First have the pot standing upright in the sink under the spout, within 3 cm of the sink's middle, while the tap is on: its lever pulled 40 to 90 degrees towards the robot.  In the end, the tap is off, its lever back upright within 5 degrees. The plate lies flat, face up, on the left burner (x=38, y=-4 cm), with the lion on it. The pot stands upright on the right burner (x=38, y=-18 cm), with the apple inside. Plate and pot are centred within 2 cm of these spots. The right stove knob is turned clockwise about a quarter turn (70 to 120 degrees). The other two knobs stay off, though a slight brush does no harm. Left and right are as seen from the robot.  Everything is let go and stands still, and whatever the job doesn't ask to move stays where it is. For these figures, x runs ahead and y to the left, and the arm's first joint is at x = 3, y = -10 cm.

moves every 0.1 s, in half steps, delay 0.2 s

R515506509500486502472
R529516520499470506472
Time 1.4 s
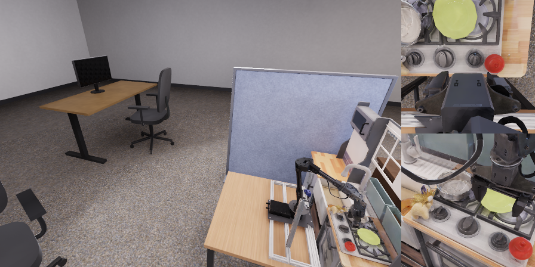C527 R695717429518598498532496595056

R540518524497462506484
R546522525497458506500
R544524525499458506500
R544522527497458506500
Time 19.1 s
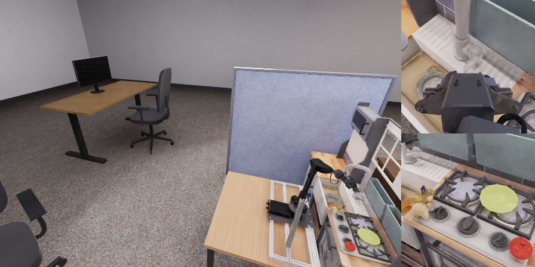C527 R742724494565573521465504594033

R484500458484510509500
R486500459484510509500
R478502443477512516500
R484502458484510509500
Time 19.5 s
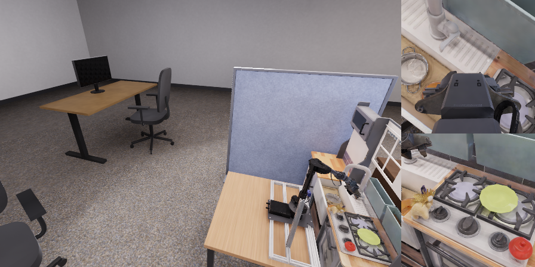C527 R737726483559581504472516595033

R484500458484510509500
R476504444475512516500
R486502459484510509500
R486502459484510509500
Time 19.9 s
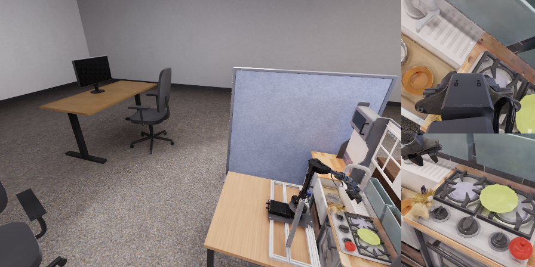C527 R733727473550586487477528593033

R476504443475514514500
R484504456484512509500
R484510458484510511500
R478514445475512516500
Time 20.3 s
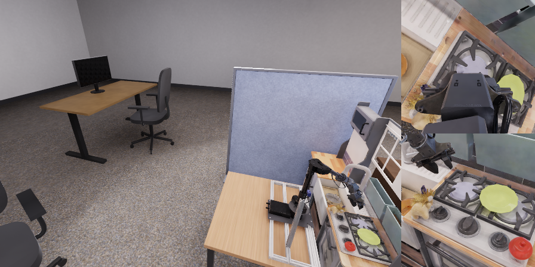C527 R729728463541587471481539590033

R477520439475516516500
R479526449479514514500
R485524462481510513500
R492514480490506508500
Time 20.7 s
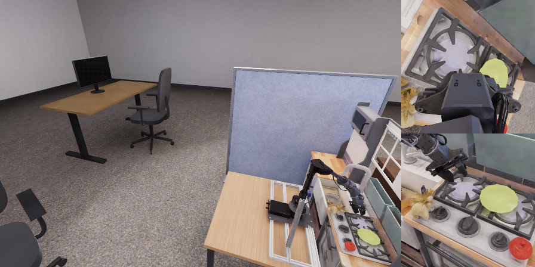C527 R726731452530584454485552584033

R493514484493506507500
R494512480491506504500
R494516480491506506500
R495514485493504505500
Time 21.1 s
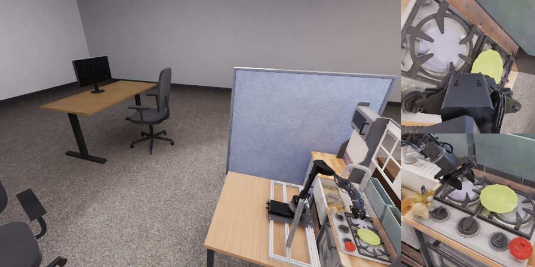C527 R724734447523581446485558580033

R496510489493504505500
R496510489495504503500
R496510489495504503500
R496508487493504503500
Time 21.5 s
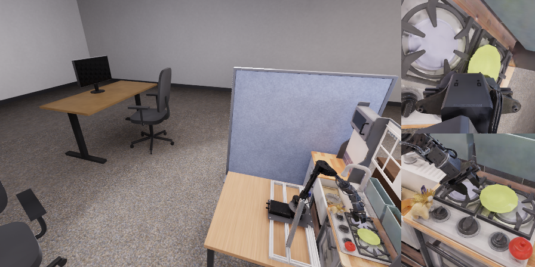C527 R722736444518579441485561577033

R498506491
R498504498
hold
hold
